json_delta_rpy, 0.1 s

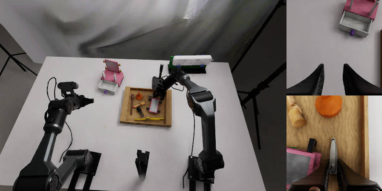R 420 -57 32, -10 49 -86, 99 1 -12, 10. L 258 324 226, 62 6 -79, 12 -99 2, 25. Camera -119 -6 930, 51 2 -86, 5 -100 0

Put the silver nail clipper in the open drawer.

{"right": {"position": {"x": 1.2, "y": 1.7, "z": 7.4}, "rotation": {"roll": 0.2, "pitch": -0.6, "yaw": 0.1}, "grip": 0.00}, "left": {"position": {"x": 2.0, "y": -1.2, "z": -0.1}, "rotation": {"roll": -1.0, "pitch": 0.4, "yaw": 0.7}, "grip": 0.24}}
